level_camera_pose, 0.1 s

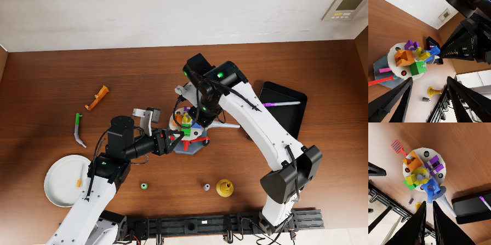R 58 686 284, -10 99 3, 66 4 75, 14. L -29 693 236, 79 42 45, 59 -72 -36, 64. Camera 903, 0 93 37, 100 0 0
R515672321490599503566504575014 L493673309579542545559428464064

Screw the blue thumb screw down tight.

R512674324498600502565500576014
